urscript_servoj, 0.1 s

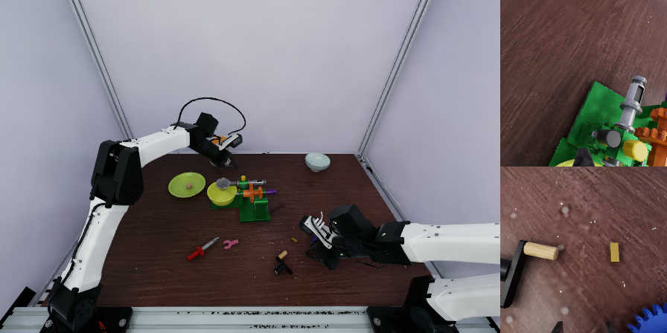R joints 49 66 21 -6 -5 -1, 178 -184 50, 35 51 -79, 78 -63 -6, 28. L joints -27 136 124 -45 33 16, 477 58 137, 16 -69 -71, -82 -49 29, 0. Camera -171 6 665, 77 -1 -63, 0 -100 1
servoj([0.8514, 1.1594, 0.3700, -0.1097, -0.0797, -0.0102]) # right
rq_move(179) # right
servoj([-0.4747, 2.3787, 2.1656, -0.7867, 0.5764, 0.2841]) # left
rq_move(255) # left

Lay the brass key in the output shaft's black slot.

servoj([0.8057, 1.1623, 0.3321, 0.0564, -0.0433, -0.0413]) # right
servoj([-0.4795, 2.3778, 2.1622, -0.7840, 0.5749, 0.2826]) # left
